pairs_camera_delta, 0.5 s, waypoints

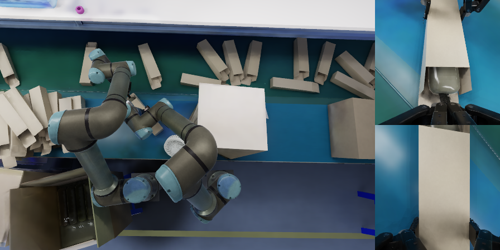R -256 -52 1208, 14 3 99, 73 -68 -8, 67. L -370 -181 1242, 33 59 74, -75 64 -18, 0. Camera 1194, 3 -25 -97

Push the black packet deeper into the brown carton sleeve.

R: position x=+0 y=+0 z=+0 rotation rx=+0.1 ry=-0.1 rz=+0.1 grip=+1 | L: position x=+27 y=+29 z=-7 rotation rx=-2.4 ry=+2.1 rz=-0.5
